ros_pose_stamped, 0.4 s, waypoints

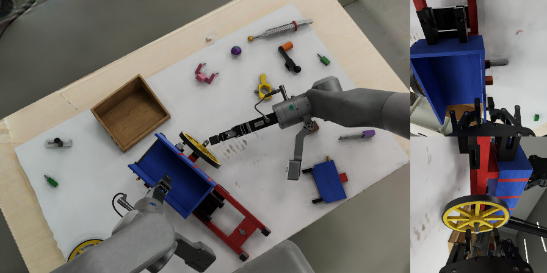R 441 -119 75, 23 95 -19, -22 24 94, 33. L 401 57 115, 41 -21 -89, -24 91 -32, 12. Camera 189 64 1038, 27 -16 -95, -51 -86 0
right_pose: {position: {x: 0.4406, y: -0.1189, z: 0.0752}, orientation: {x: -0.018, y: 0.772, z: 0.614, w: 0.161}}
right_gripper: {position: 0.0326}
left_pose: {position: {x: 0.4008, y: 0.0572, z: 0.1146}, orientation: {x: -0.155, y: 0.959, z: -0.138, w: 0.194}}
left_gripper: {position: 0.0118}

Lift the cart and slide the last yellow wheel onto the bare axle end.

right_pose: {position: {x: 0.4406, y: -0.1187, z: 0.0752}, orientation: {x: -0.018, y: 0.773, z: 0.614, w: 0.161}}
right_gripper: {position: 0.0322}
left_pose: {position: {x: 0.4002, y: 0.0611, z: 0.1127}, orientation: {x: -0.158, y: 0.960, z: -0.131, w: 0.191}}
left_gripper: {position: 0.0110}
